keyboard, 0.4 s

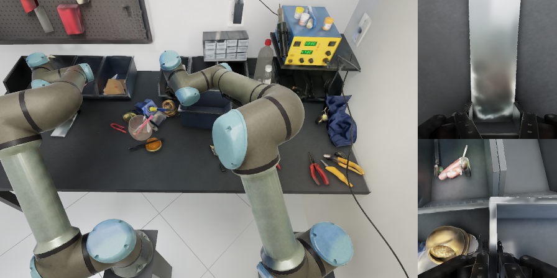R -128 825 797, 4 95 30, 99 0 -12, 10. L -694 918 815, 0 100 0, -99 0 16, 55. Camera 928, 0 82 57, 100 1 0

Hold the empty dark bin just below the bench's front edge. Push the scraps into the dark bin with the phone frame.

R> d3 r18 s4 x10 L> d1 r24 x40
